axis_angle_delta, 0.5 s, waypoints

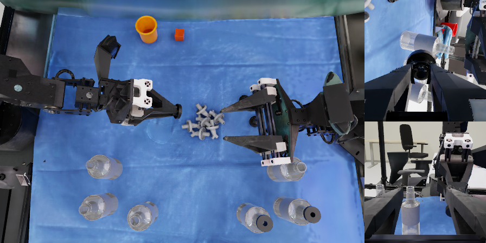R -40 -59 247, -9 96 25, 100 9 1, 42. L 1 49 191, 1 -90 -44, 1 -44 90, 13. Camera -142 5 680, 24 4 -97, 1 -100 -4

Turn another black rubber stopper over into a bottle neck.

right position: 4.1 1.8 0.7; rotation: 0.96 0.09 -0.27 16.8; gripper: 4.3
left position: 0.5 -2.1 4.2; rotation: -1.00 0.00 -0.02 17.7; gripper: 0.0
